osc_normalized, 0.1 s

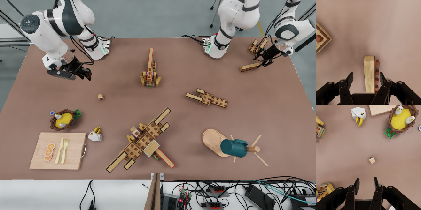R 412 -414 280, -1 0 -100, -21 -98 0, 43. L 137 829 45, 2 -24 -97, 97 24 -3, 70. Camera 827 28 939, -34 -2 -94, 0 100 -2

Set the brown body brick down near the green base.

[0.000, 0.000, 0.000, 0.000, 0.000, 0.000, 0.04, 0.003, -0.004, -0.019, -0.004, -0.002, 0.002, -0.57]
